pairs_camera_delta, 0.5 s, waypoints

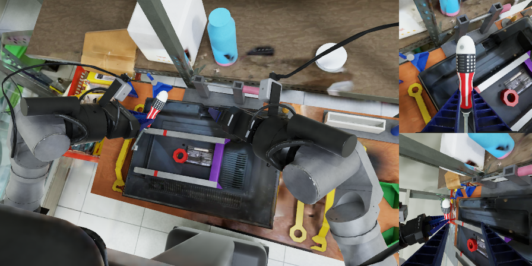R 50 -48 640, -50 -42 76, 76 20 61, 56. L -138 -42 742, 64 -16 75, 68 57 -47, 19. Camera 854, -20 -25 -95

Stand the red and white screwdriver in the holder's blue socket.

R: position x=-8 y=-8 z=-3 rotation rx=-1.0 ry=-1.9 rz=+0.7 grip=-1 | L: position x=+68 y=-15 z=-37 rotation rx=+8.2 ry=+6.0 rz=+8.8 grip=-19
